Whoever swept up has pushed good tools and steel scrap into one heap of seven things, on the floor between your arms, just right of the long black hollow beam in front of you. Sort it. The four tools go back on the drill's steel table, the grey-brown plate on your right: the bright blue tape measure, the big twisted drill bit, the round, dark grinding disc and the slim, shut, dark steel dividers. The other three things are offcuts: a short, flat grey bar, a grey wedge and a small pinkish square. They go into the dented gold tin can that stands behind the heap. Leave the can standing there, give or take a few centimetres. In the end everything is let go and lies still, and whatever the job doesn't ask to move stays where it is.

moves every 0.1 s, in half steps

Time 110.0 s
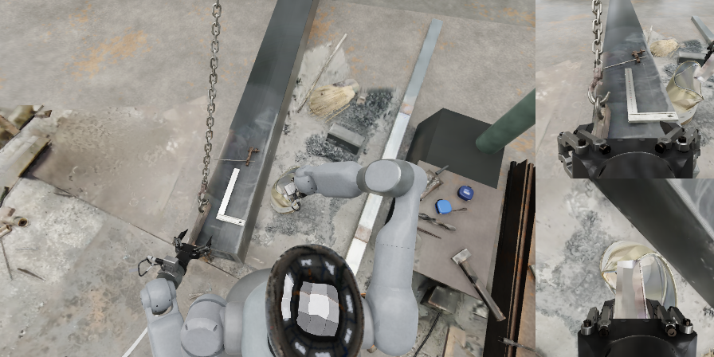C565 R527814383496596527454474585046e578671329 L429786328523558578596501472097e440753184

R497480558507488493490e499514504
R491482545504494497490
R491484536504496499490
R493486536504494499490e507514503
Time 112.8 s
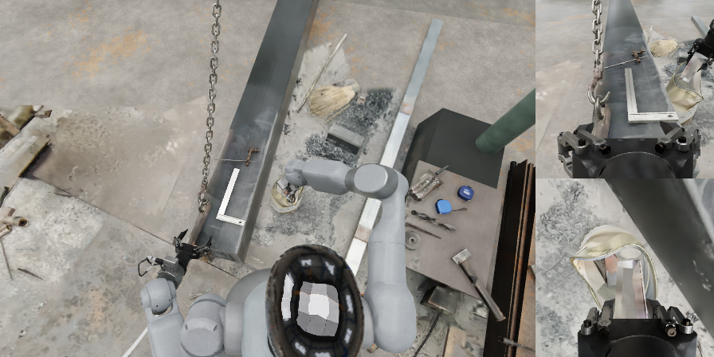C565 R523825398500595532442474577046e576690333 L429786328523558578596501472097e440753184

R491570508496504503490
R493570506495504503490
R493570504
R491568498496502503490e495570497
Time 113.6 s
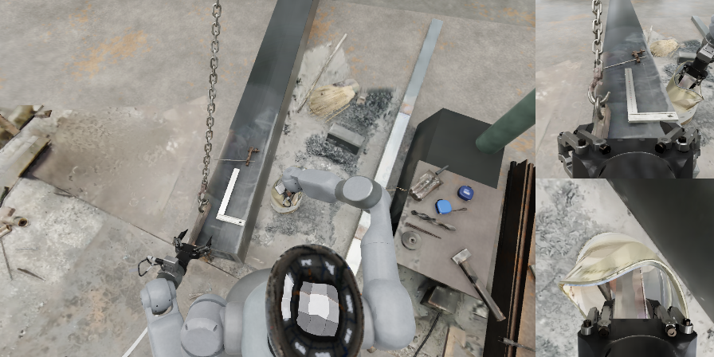C565 R520847398499596529446475580046e573713333 L429786328523558578596501472097e440753184

R496526491
R498522492498502498490e507536493
R498518492e511536492
R496516491496504503490
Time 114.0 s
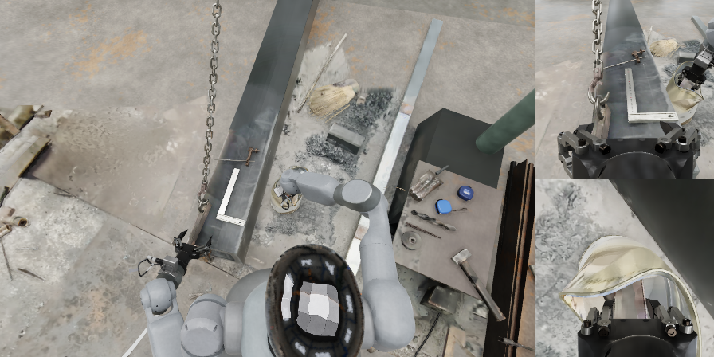C565 R519851397499596528446476581046e573718332 L429786328523558578596501472097e440753184

R499512496
R503514495
R498512492
R496510493e507522493
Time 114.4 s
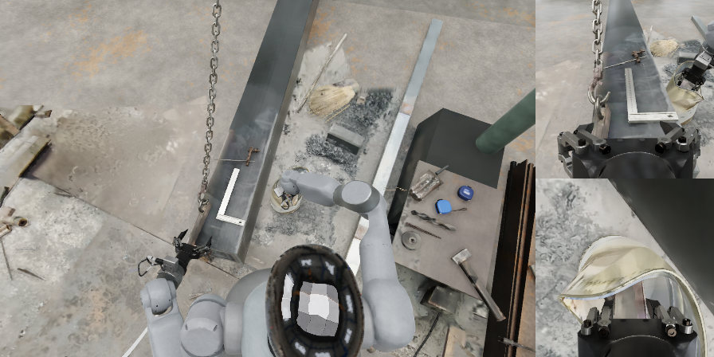C565 R520853397499596528446476581046e573720332 L429786328523558578596501472097e440753184

R499510494e511526492
R500508492496504501514
R504504497498502500514
R502504498500500500512
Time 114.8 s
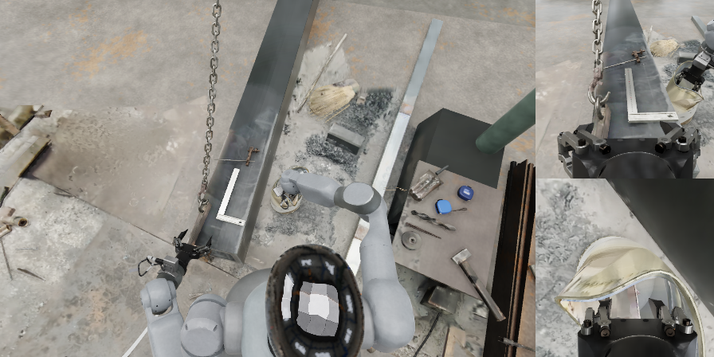C565 R519853398499596528447476581056e574723331 L429786328523558578596501472097e440753184

R502508489
R504510487
R504508489
R502506491
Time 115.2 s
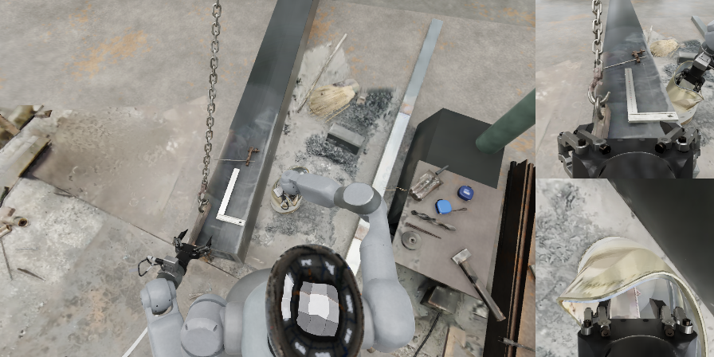C565 R519853397499596528447476581058e574723331 L429786328523558578596501472097e440753184

R501504496
R501502496
R500502498
hold
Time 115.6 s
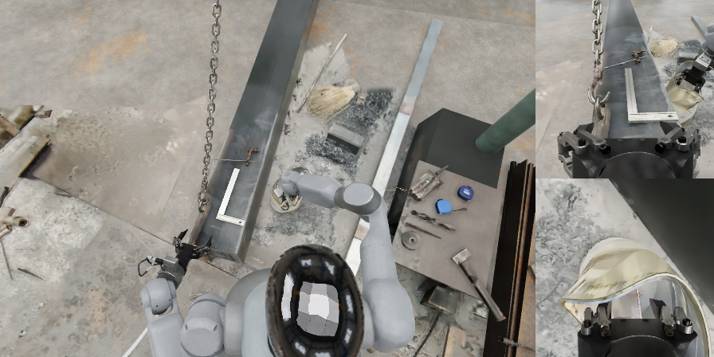C565 R520854396499596527447477581058e575722331 L429786328523558578596501472097e440753184

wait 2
R504464509502498500500
R507426517504494499500
R513396522506494501500
R513394512506494499500
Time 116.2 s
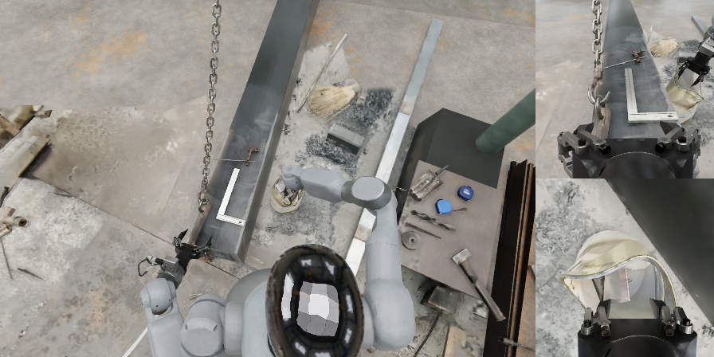C565 R521839399499595530444475579058e580712332 L429786328523558578596501472097e440753184

R510394500504496499500
R507392493504498499500e546434495
R521396483502498500517e555434489
R530400476500498502517
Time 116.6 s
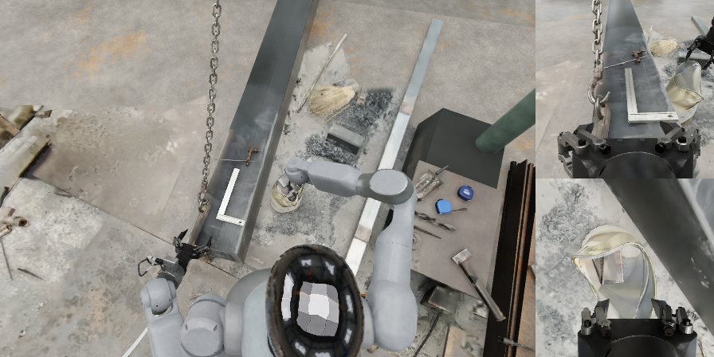C565 R525818397500595532442474578068e589698331 L429786328523558578596501472097e440753184

R544406475500500500534
R547412470500500500525
R529448480500500502516
R509484492
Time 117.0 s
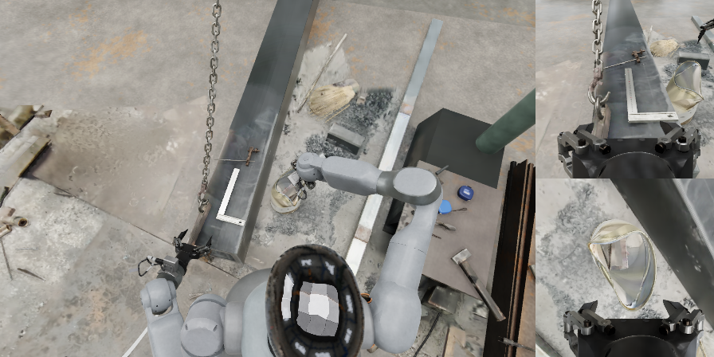C565 R532804393500595532443474578096e599688327 L429786328523558578596501472097e440753184

R499500496
hold
hold
hold
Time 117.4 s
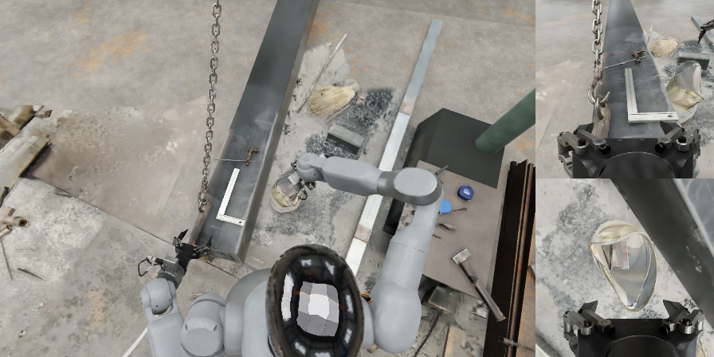C565 R532804393499595531443474578096e599688327 L429786328523558578596501472097e440753184

hold
hold
hold
hold
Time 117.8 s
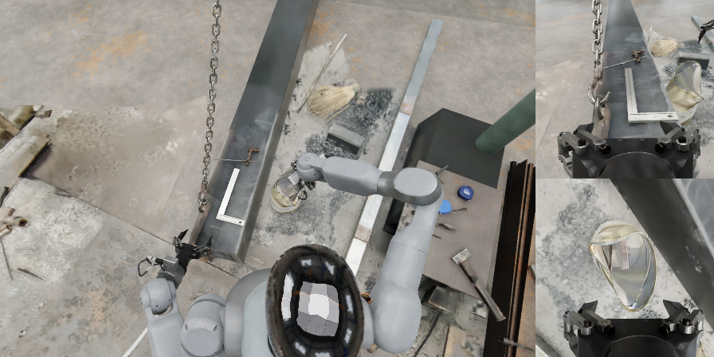C565 R532804393499595531443474578096e599688327 L429786328523558578596501472097e440753184

hold
hold
hold
hold
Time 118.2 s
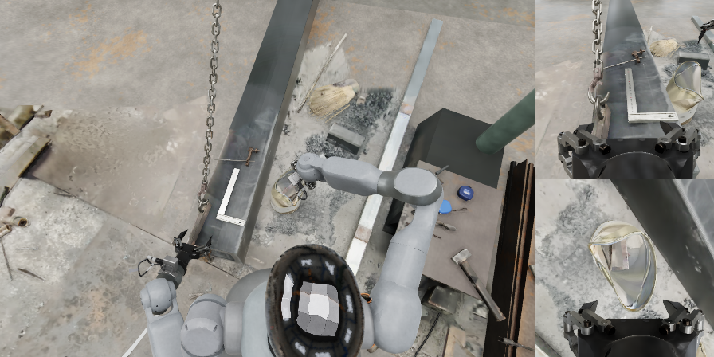C565 R532804393499595532443474578096e599688327 L429786328523558578596501472097e440753184

done
